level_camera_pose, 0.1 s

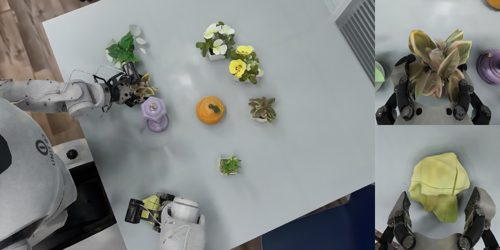R -91 1176 2, -34 94 8, 22 0 98, 103. L -154 1164 416, 74 58 33, 40 0 -91, 67. Camera 1191, 0 97 24, 100 0 0
R477794250466594508522500598103 L461791354574558533540500409067

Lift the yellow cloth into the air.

R477794251466594508522500598062 L462791354575558532540500408026
